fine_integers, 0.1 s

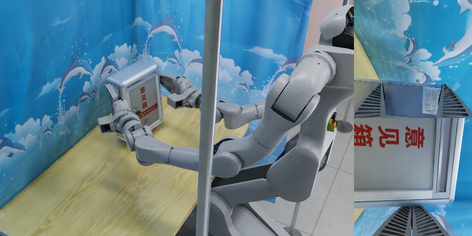R 683 -144 239, 97 -24 2, -2 1 100, 0. L 749 92 235, 81 -56 -16, 18 -2 98, 113. Camera -222 1163 1206, 42 -68 -60, -85 -53 0
68294,-14448,23931,12945,10137,10357,0,74853,9218,23529,15309,8883,6401,11322

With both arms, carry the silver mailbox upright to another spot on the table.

68026,-10376,24433,12748,10325,10659,0,73592,11071,23944,15275,8784,6215,11209
